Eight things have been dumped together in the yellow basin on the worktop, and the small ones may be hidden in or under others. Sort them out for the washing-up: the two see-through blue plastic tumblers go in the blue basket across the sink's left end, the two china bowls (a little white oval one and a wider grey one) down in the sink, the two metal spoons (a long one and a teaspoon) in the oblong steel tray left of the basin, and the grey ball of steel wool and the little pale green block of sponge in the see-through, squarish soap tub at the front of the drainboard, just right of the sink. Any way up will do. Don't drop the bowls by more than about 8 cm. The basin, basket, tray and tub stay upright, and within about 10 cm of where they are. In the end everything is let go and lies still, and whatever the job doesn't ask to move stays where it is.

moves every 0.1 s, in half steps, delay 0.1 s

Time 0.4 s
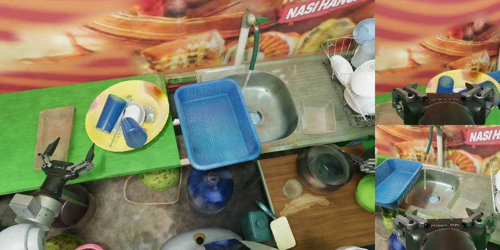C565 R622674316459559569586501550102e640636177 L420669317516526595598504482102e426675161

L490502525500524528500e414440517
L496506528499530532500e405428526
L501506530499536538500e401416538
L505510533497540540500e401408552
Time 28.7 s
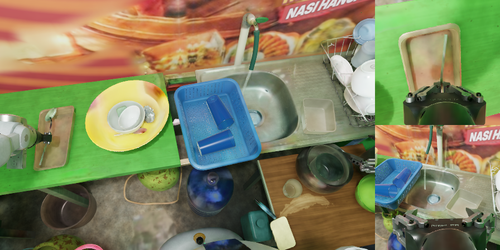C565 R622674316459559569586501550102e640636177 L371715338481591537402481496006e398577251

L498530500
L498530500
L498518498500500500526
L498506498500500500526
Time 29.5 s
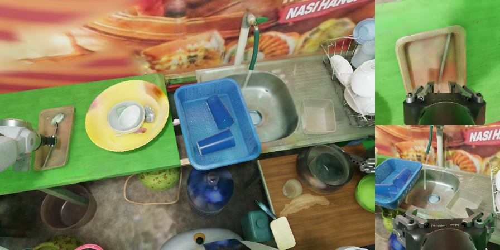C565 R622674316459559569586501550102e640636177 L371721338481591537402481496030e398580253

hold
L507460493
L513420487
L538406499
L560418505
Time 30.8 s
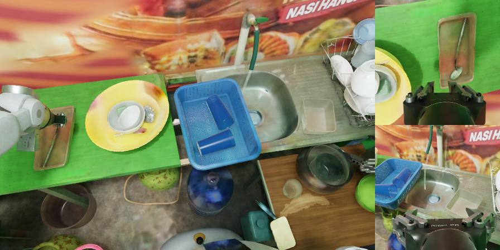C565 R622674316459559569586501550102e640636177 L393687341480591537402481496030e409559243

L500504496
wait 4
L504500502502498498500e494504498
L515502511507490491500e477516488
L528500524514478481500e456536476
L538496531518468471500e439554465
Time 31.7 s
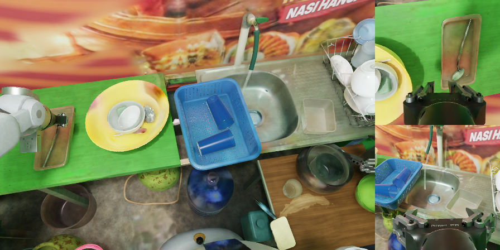C565 R622674316459559569586501550102e640636177 L394688342483591539402486489030e405562241

L544492530521460464500e428574452
L544488522518454457500e423592441
L543482510512450451500e423606433
L541476495508446447500e432618428
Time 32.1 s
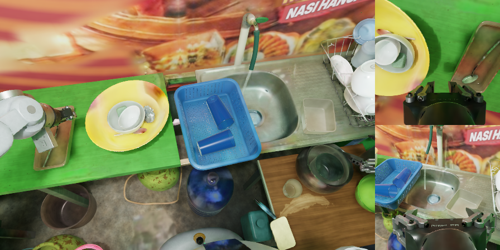C565 R622674316459559569586501550102e640636177 L402687346494589545410515459030e391578231

L540472477503448444500e444626423
L543468461497454440500e458630422
L542462453493460441500e472628425
L541458447491468443500e486622431
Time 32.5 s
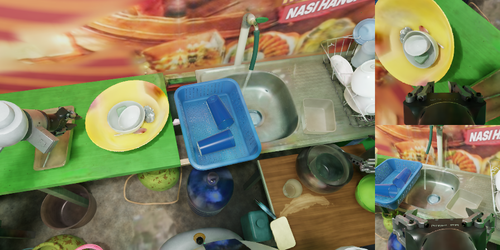C565 R622674316459559569586501550102e640636177 L410683338515588545444545430030e380603215

L537458447492478449500e497606438
L528460450494484457500e504588448
L519468459497488470500e507566460
L514478477500494482500e506540478
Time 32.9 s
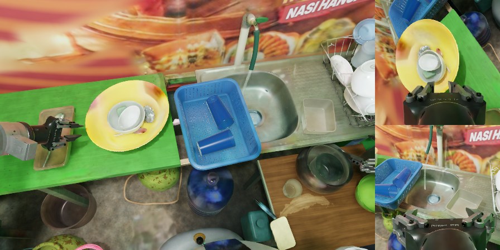C565 R622674316459559569586501550102e640636177 L416677327538582543474554420030e379623204

L505490492500498494500e503514492
L500496500
hold
hold
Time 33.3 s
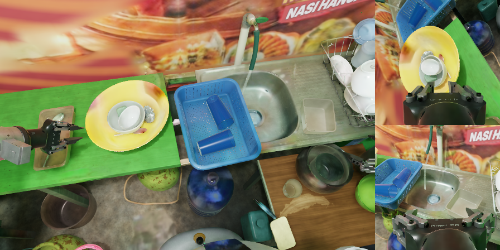C565 R622674316459559569586501550102e640636177 L418675325541580544478556420030e380628201

L496498502
L496498502
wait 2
R500500502e502500502
R495500510500498500500e511498511
R490498523500494500500e522494526
R485498535500492500500e533490541
R478498544500490500500e540486553
R472500552498486500500e547484566
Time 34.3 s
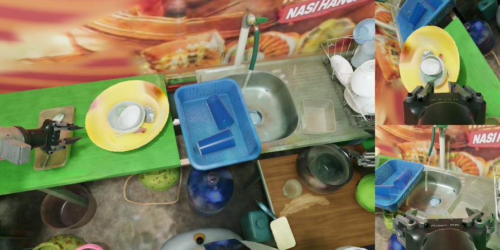C565 R620673321456559568584501554102e645634183 L418675325541580544478556420030e380628201

R463502561498484500500e551480583
R456500573498482500500e550478595
R444502576498480500500e549474608
R435502583498480500500e544472620
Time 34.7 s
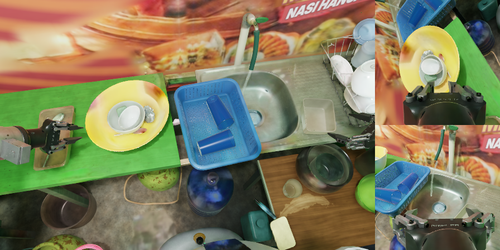C565 R612673334448560561577502564102e655630200 L418675325541580544478556420030e380628201

R423506584496478498500e537470632
R410508587496476498500e526466643
R399508586496476498500e514466650
R389512583496476496500e501464653
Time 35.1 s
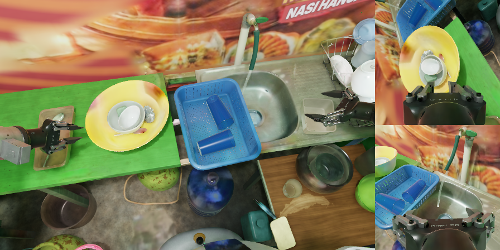C565 R595673351440561551566502575102e661624227 L418675325541580544478556420030e380628201

R375512580497476494500e485464657
R363514575497476494500e471466658
R356516566497476494500e455464657
R349518560499476494500e439466651
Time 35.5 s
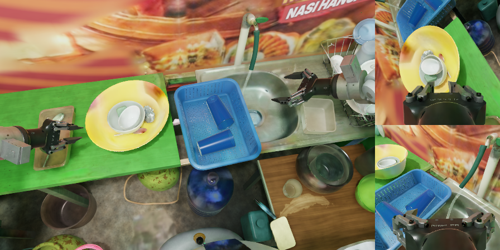C565 R569676366434565539553502585102e657617258 L418675325541580544478556420030e380628201

R341522549499476492500e424470644
R334526536499476492500e412472635
R331526524499478492500e401474624
R334528512501478492500e394478612
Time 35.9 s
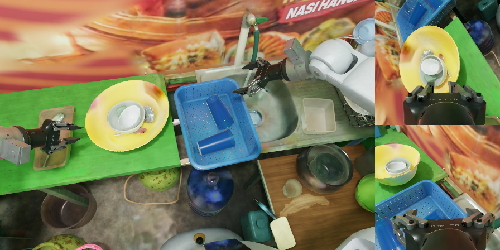C565 R536679375432568527538501593102e642611287 L418675325541580544478556420030e380628201

R337528502501478492500e387480599
R342528493501480492500e385484585
R349526485502482494500e386486573
R357526478502482494500e389490559
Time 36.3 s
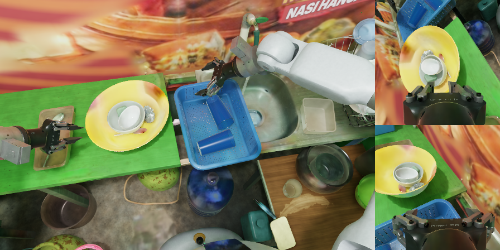C565 R504684375432571518524499597102e620607306 L418675325541580544478556420030e380628201

R370526473500484494500e394492547
R382522472502486494500e401494536
R398520471502488496500e413496527
R414518471502490496500e426498520
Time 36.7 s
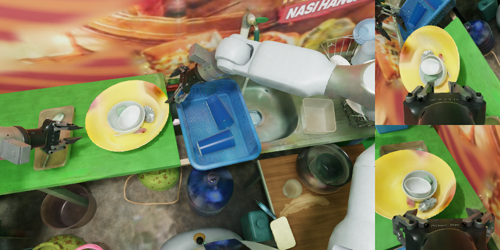C565 R478688369433573511512497599102e600605315 L418675325541580544478556420030e380628201

R434516478502492496500e441498513
R451512482502494498500e457500508
R473508492e476500504
R490504497e490500501
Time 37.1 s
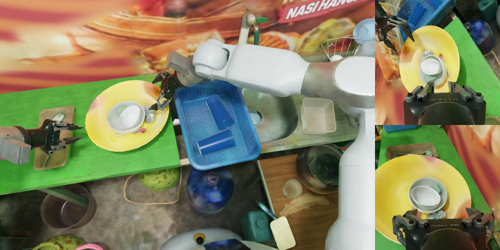C565 R465690365433574508507495600102e589605317 L418675325541580544478556420030e380628201

hold
hold
hold
hold
R488518503500500500460
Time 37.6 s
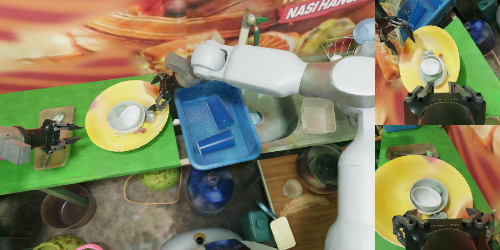C565 R465690365433574508507495600102e587605318 L418675325541580544478556420030e380628201

R471534506500500500460
R464546503498500500460
R464546503500500500460
R465544505500500500463
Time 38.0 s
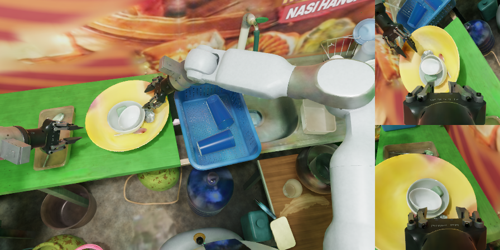C565 R459696365433574508507495600057e582609319 L417675325541580544478556420030e380628201

R464544503500500498476
R463544505500500498490
R463544505
R465544507
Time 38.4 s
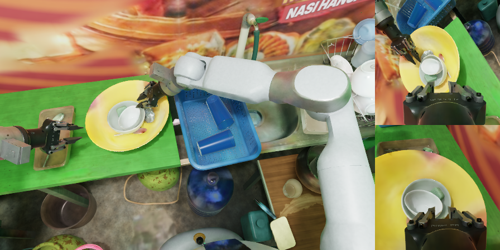C565 R452705366434574508507495600027e573615320 L417675325541580544478556420030e380628201

R465544505
R472536504
R478530502
R490514501500500500473
